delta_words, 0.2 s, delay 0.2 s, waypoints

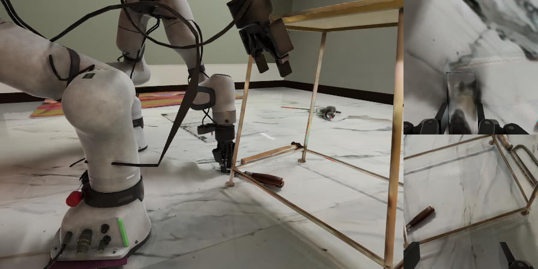R 156 36 528, 46 88 13, 23 3 -97, 88. L 95 415 852, 6 99 -11, 64 5 77, 35. Camera 431, 0 31 95, 100 0 0

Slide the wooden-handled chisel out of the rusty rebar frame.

L left 27 up 4 away 40 cw 5 tipleft 1 close 34
